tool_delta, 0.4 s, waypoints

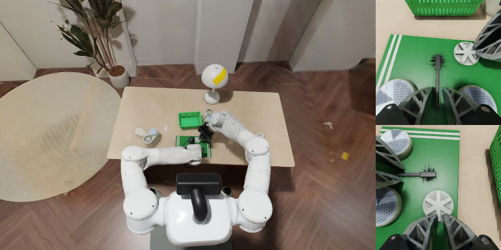R 99 1227 635, -42 91 -3, -7 0 100, 14. L 37 1228 563, -3 85 52, 100 0 6, 13. Camera 1245, 1 86 52, 100 -1 0

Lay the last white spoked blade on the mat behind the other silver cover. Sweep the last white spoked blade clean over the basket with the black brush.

R503500492500500500499 L512495482500500500499
